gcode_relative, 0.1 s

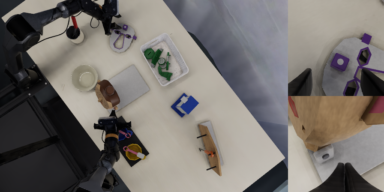R 219 -72 67, 41 61 -68, 83 -55 0, 0. L 493 256 77, 45 -39 -80, -56 -82 8, 49. Camera 348 -131 1175, 3 3 -100, 80 -60 0

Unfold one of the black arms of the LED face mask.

T2 G91 G1 X-0.3 Y2.3 Z-2.5 A-0.3 B-1.1 C-3.6 S50.2
